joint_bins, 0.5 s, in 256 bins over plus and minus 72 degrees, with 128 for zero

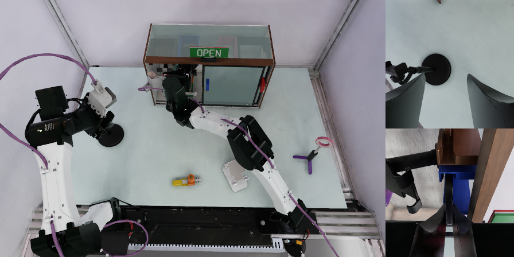R joints 48 136 110 25 51 -88, 520 48 245, 100 -5 -2, 2 0 100, 6. L joints 16 61 74 -61 36 52, 263 302 286, 69 -41 -59, -66 -70 -28, 51. Camera -169 6 955, 51 2 -86, 2 -100 -2

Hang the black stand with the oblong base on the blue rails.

126 132 135 125 126 128 0 128 128 128 128 128 128 153
